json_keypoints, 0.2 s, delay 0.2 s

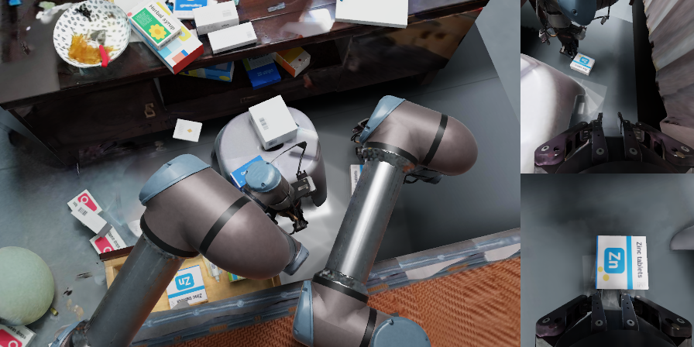R 553 -510 26, -10 3 -99, 25 97 0, 33. L 374 -191 266, -18 -32 -93, -97 -7 22, 32. Camera 67 2 1695, 31 -8 -95, -24 -97 0
{"right": {"points": [565.5, -512.7, 145.3, 546.5, -535.1, 26.0, 559.4, -484.1, 25.9]}, "left": {"points": [396.2, -152.8, 377.1, 348.6, -193.1, 271.3, 399.6, -189.6, 260.0]}}

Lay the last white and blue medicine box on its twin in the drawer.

{"right": {"points": [548.5, -516.9, 145.4, 522.9, -535.4, 26.7, 541.3, -486.3, 26.7]}, "left": {"points": [394.4, -164.7, 355.8, 347.4, -205.0, 249.8, 397.8, -201.4, 238.7]}}
